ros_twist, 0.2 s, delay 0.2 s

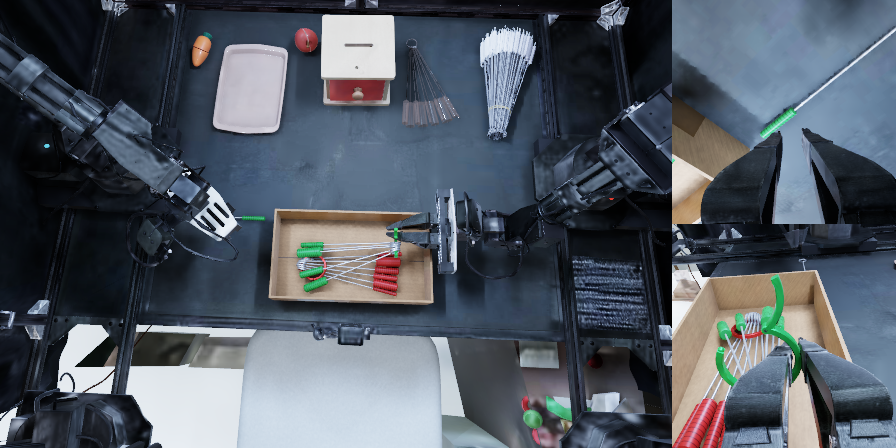R -135 -71 97, 1 100 -9, 100 -1 -2, 3. L -115 245 86, 0 -8 -100, 67 74 -6, 13. Camera -312 20 831, 25 2 -97, 4 -100 -1

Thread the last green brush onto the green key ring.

right_twist: {linear: {x: 0.000, y: 0.000, z: 0.000}, angular: {x: 0.00, y: 0.00, z: 0.00}}
right_gripper: {position: 0.000}
left_twist: {linear: {x: 0.030, y: 0.121, z: -0.076}, angular: {x: 0.10, y: 0.00, z: -1.32}}
left_gripper: {position: 0.014}
